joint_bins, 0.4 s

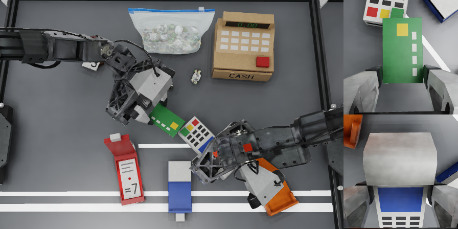R joints 7 12 30 -11 45 -118, -23 -108 49, 13 12 -98, -69 72 0, 55. L joints 21 15 22 -42 42 85, 64 26 90, -31 -44 -85, -81 58 -1, 45. Camera -158 -16 826, 28 1 -96, 0 -100 -1

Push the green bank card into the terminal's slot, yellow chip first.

128 128 129 127 128 128 56 138 139 121 125 130 140 0
